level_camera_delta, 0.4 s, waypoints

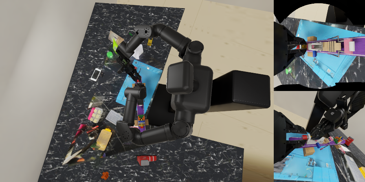R 10 1170 323, 59 48 -65, -70 70 -13, 28. L 19 1162 276, -2 92 39, -100 1 -6, 19. Camera 1259, 0 98 19, 100 0 0

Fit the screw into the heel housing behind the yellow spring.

R499500497499500500519 L500501500501500500493
